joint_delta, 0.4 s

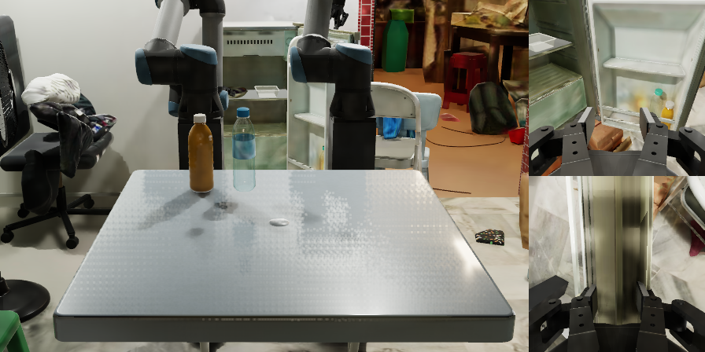R joints -193 -48 52 -84 -81 -39, 755 -245 252, -12 19 -98, 41 -89 -22, 36. L joints -185 -30 131 -251 -128 19, 508 186 36, 62 -68 -38, -73 -68 1, 45. Camera -2289 47 562, 95 0 -30, 0 -100 -1

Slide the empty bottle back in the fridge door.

R500500500500500500465 L410620330556496500499
